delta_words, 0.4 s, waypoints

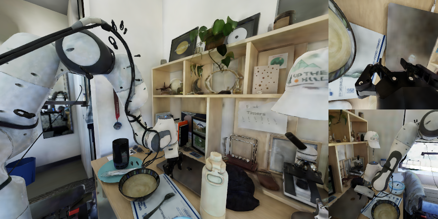R 64 440 608, 17 97 16, 70 -23 67, 70. Camera 482, 0 12 99, 100 1 0

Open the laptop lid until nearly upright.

R right 6 down 15 away 7 tipaway 1 tipright 1 close 1
